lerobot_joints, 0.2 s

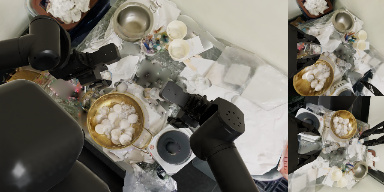R joints -52 -44 86 -99 -8 33 47, 368 -109 113, -6 35 -94, 98 17 0, 56. L joints -2 36 -31 -118 49 74 23, 314 138 90, 30 -20 -93, -55 -83 0, 38. Camera 133 -174 1351, 16 14 -98, 64 -77 0
{"right_j1.pos": -51.7, "right_j2.pos": -44.3, "right_j3.pos": 86.2, "right_j4.pos": -98.9, "right_j5.pos": -7.8, "right_j6.pos": 33.0, "right_j7.pos": 47.5, "right_grip.pos": 59, "left_j1.pos": -2.4, "left_j2.pos": 35.5, "left_j3.pos": -31.1, "left_j4.pos": -118.0, "left_j5.pos": 49.2, "left_j6.pos": 73.6, "left_j7.pos": 22.9, "left_grip.pos": 41}

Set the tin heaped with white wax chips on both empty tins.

{"right_j1.pos": -51.7, "right_j2.pos": -47.0, "right_j3.pos": 86.0, "right_j4.pos": -100.5, "right_j5.pos": -7.9, "right_j6.pos": 31.6, "right_j7.pos": 47.8, "right_grip.pos": 60, "left_j1.pos": -5.6, "left_j2.pos": 31.5, "left_j3.pos": -33.2, "left_j4.pos": -115.3, "left_j5.pos": 48.2, "left_j6.pos": 75.0, "left_j7.pos": 23.9, "left_grip.pos": 35}
